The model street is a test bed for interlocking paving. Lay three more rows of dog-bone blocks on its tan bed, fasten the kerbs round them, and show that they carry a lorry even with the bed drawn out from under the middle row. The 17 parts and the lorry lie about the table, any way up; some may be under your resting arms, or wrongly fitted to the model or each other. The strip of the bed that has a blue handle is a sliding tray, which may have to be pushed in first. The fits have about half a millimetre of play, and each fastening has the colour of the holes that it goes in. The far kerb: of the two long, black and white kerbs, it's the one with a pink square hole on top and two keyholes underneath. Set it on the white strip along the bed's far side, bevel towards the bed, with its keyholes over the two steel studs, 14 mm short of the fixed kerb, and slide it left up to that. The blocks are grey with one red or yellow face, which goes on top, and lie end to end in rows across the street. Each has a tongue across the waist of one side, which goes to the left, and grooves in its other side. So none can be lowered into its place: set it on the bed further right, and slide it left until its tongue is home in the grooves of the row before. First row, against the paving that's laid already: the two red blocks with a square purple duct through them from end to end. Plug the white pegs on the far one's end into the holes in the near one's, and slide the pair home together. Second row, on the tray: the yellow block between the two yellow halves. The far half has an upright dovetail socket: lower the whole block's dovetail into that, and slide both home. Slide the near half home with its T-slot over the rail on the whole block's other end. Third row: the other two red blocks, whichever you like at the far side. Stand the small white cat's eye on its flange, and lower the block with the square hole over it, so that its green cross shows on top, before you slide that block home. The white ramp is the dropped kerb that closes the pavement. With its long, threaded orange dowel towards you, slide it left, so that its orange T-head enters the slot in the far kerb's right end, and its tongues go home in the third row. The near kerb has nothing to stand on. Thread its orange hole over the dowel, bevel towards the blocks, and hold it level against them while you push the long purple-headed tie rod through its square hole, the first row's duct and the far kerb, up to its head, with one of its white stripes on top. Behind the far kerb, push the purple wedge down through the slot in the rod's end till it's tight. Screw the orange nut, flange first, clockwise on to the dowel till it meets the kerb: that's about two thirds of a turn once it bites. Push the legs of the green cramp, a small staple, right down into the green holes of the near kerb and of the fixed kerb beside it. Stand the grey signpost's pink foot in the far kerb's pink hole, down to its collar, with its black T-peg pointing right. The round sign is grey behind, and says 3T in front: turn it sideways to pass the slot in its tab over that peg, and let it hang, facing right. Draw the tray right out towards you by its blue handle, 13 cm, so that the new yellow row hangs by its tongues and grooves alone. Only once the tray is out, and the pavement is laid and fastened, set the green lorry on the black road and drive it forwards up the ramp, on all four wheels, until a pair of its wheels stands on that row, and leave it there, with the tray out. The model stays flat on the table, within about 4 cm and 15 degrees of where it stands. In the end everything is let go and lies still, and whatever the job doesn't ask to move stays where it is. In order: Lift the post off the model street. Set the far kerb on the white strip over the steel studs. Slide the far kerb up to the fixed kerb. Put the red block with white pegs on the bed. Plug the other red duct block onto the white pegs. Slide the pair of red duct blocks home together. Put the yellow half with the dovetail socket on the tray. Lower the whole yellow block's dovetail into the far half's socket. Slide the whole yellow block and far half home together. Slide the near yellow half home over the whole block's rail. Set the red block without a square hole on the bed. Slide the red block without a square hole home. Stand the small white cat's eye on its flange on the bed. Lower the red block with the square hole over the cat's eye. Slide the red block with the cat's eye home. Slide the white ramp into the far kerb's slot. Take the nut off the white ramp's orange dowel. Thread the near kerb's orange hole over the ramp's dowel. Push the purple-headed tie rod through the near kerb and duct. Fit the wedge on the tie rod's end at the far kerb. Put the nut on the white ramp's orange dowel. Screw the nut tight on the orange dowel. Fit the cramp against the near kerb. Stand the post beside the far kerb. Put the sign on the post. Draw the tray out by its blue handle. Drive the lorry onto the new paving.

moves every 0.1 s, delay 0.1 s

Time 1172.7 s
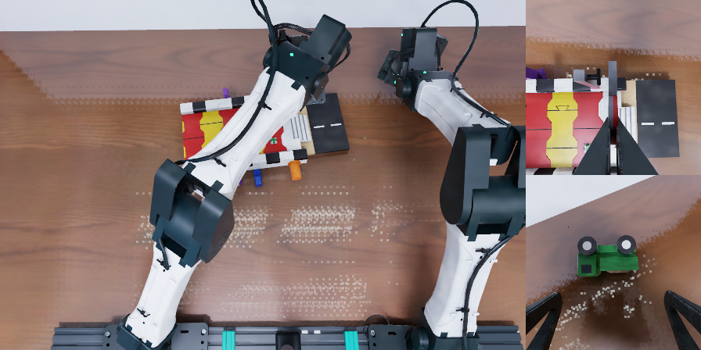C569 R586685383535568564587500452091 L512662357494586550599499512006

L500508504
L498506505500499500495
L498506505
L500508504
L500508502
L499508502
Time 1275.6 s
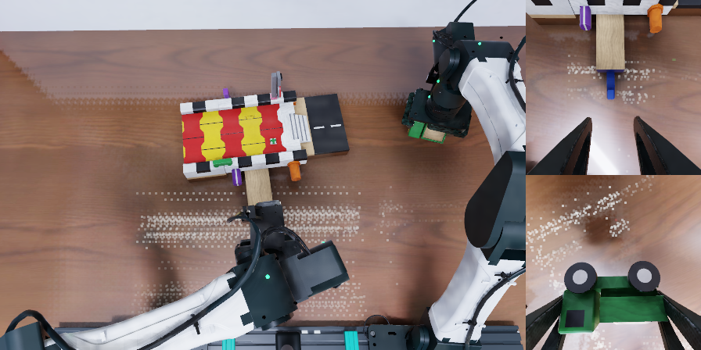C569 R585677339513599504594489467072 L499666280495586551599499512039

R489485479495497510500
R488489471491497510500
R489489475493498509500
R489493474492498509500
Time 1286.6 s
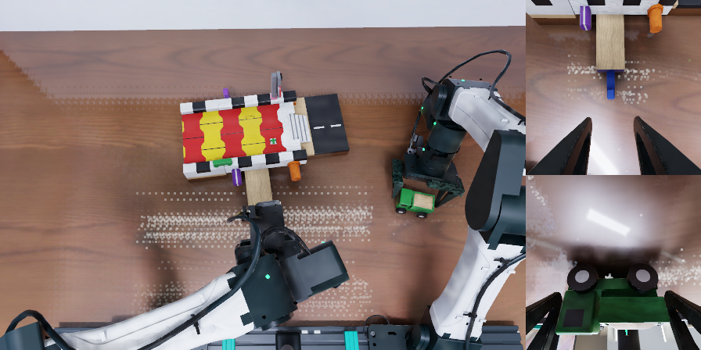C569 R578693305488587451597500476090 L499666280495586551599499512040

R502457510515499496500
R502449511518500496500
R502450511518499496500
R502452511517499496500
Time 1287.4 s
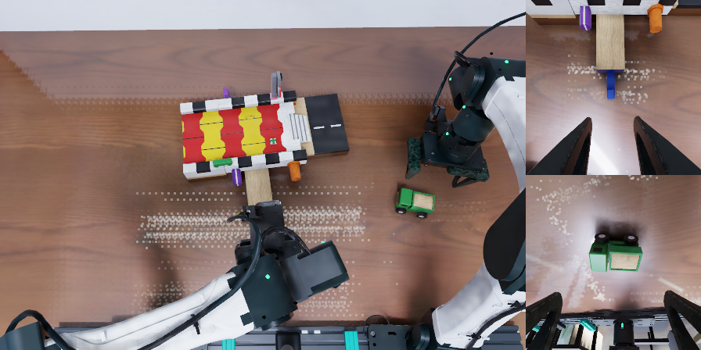C569 R579672309490596475598506483090 L499666280495586551599499512040

R499498496509478515500
R497499494509477516500
R496499494510476516500
R496498494511476516500
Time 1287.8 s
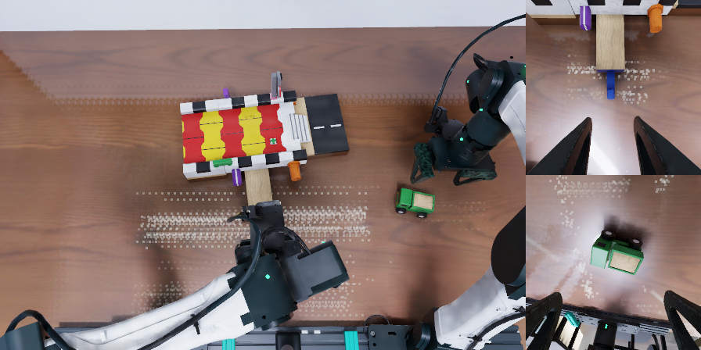C569 R580671308482596478598520503090 L499666280495586551599499512040

R495498495512476516500
R495497495513476516500
R494498496514476515500
R494498496515476515500
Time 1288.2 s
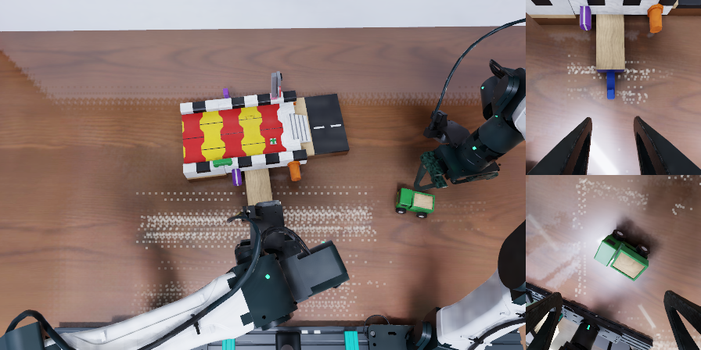C569 R581672307472594482591532526090 L499666280495586551599499512040

R494497496516477514500
R495496496517477514500
R495496496518477514500
R494496497518477513500
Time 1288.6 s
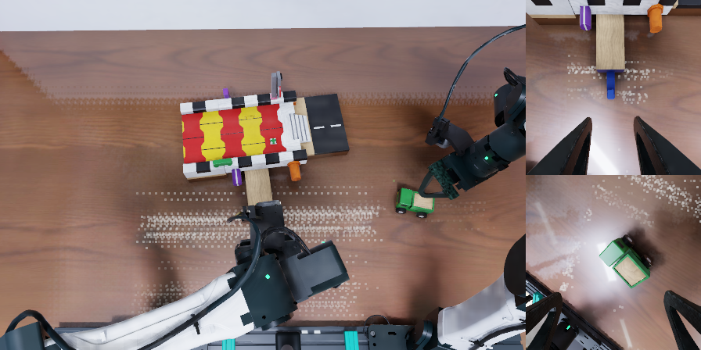C569 R581672306463592488579538549090 L499666280495586551599499512040

R494496497519478512500
R494495498520478512500
R494495497521479511500
R494495498522479511500
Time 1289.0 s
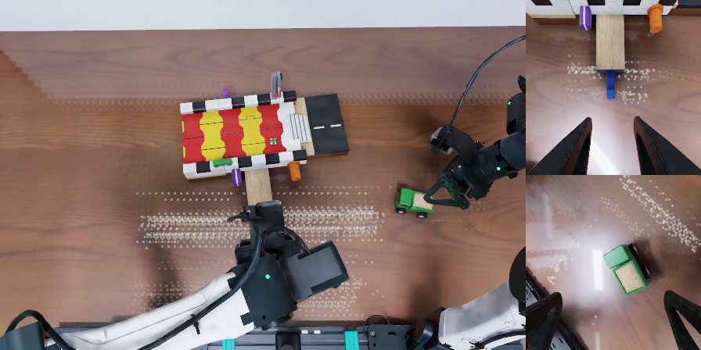C569 R581671306455589494562536569090 L499666280495586551599499512040

R494494497522479510500
R494494498522479510500
R495494499523480509500
R495494499524480508500
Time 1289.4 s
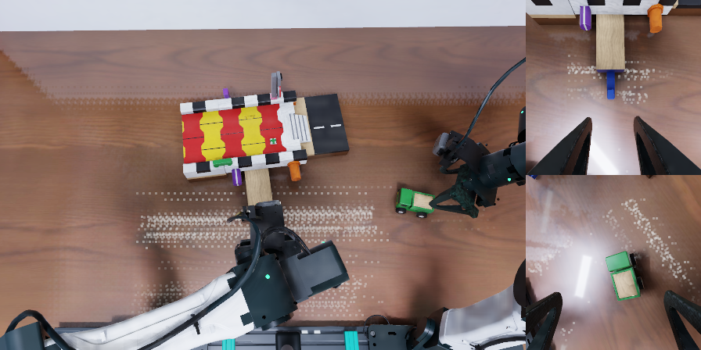C569 R581671306448586501545526586090 L499666280495586551599499512040

R495499499524481507500
R494504498524482507500
R494508498517487506485
R494509498511492504485
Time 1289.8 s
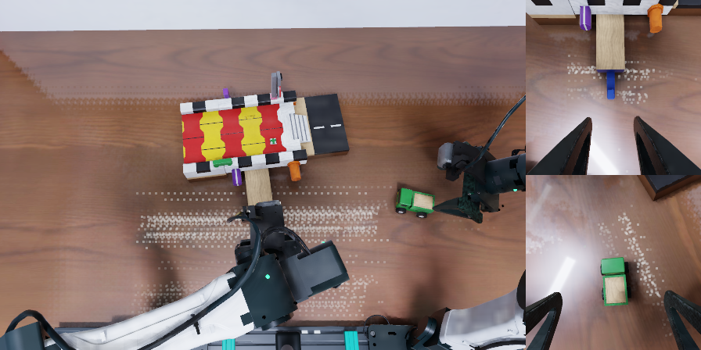C569 R581672306443582509528509596087 L499666280495586551599499512040

R494508499507496503492
R494508497504498503500
R494508497502499503500
R495509497502499503500
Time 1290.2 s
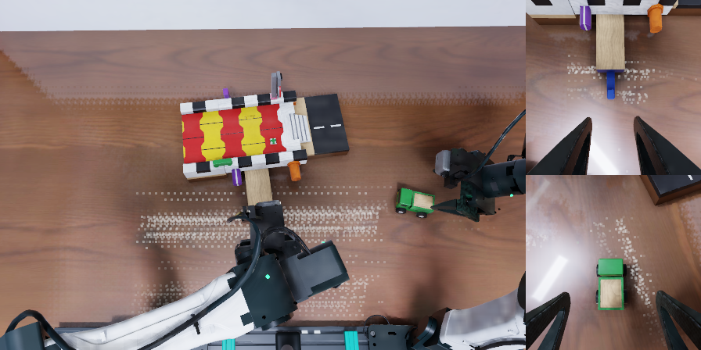C569 R581675306442581512523502597076 L499666280495586551599499512040

R495510497501500503500
R495509496501500504500
R495506496500500504500
R495505497500500504500
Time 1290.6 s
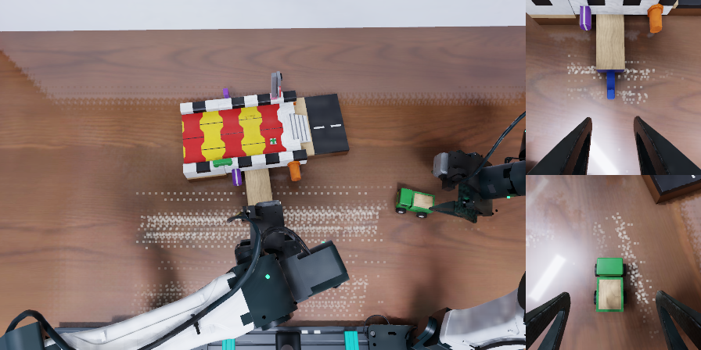C569 R581676306442581513522501598076 L499666280495586551599499512040

R495505497500500503500
R496505498500501503500
R495505497500501503500
R495504497499501504500
R495504496499501504500
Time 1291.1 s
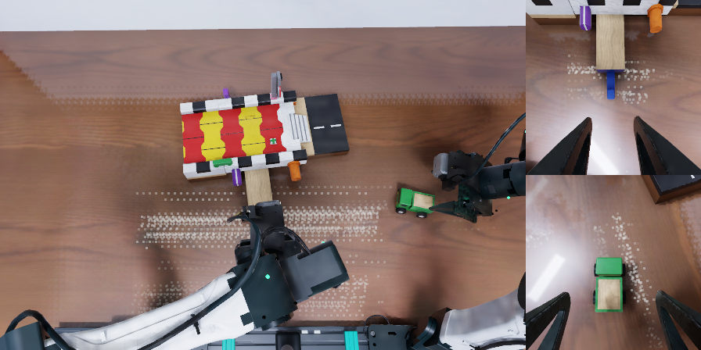C569 R581676306442580513522500598076 L499666280495586551599499512040

R496504497500501503500
R496504497500501503500
R495504497500501503500
R495504497499501504500
R495503497499501504500
R496503497500501503500
R496503498500500503500
R496503498500500503500
R496503498500501503500
R496503498500501503500
R493513498500500503500
R491522498499500503500
R488528496498501504500
R487528494496501505500
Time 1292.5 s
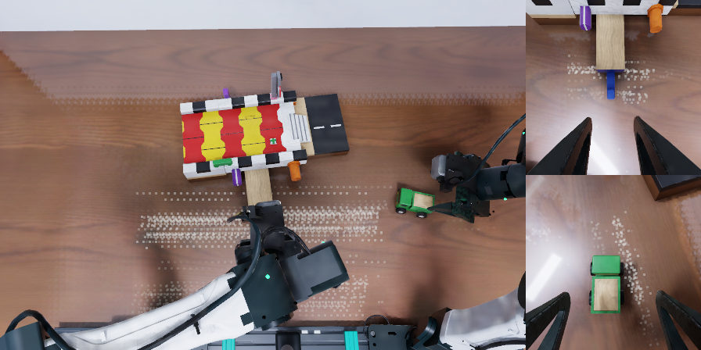C569 R581680307443581515522497598076 L499666280495586551599499512040

R486523494496501505500
R487519495496501505500
R488517495497501504500
R489517495497501504500
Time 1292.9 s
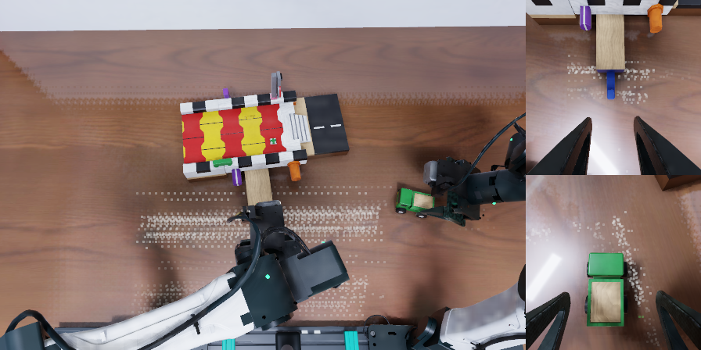C569 R580686307443581514522498598076 L499666280495586551599499512040

R489515494496501505500
R489514494496501505500
R490515494497501504500
R490515494497501504500
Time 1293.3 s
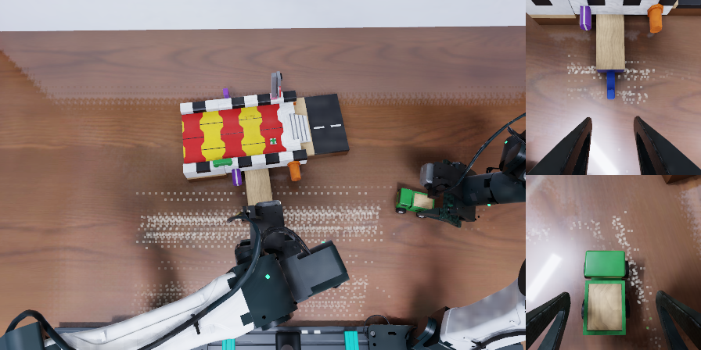C569 R580689307443581514522498598076 L499666280495586551599499512040

R490512494496501505500
R490509494496501505500
R490507495497501504500
R490506495498501504500
